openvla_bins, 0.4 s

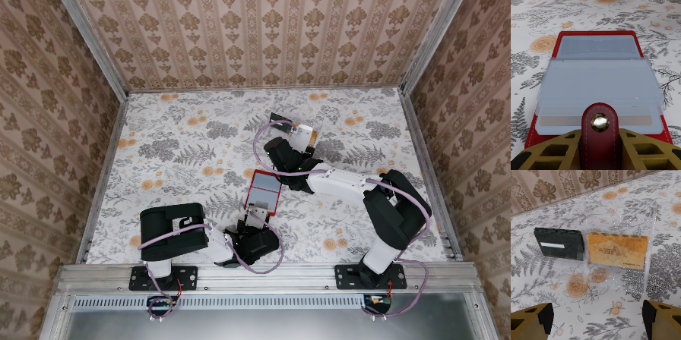R 126 -78 976, 18 -51 84, 96 29 -3, 63. L 12 139 996, 21 -57 79, 97 21 -11, 21. Camera 954, -3 -49 -87

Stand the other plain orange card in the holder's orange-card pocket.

123 146 121 97 84 116 164 128 128 128 128 128 128 0
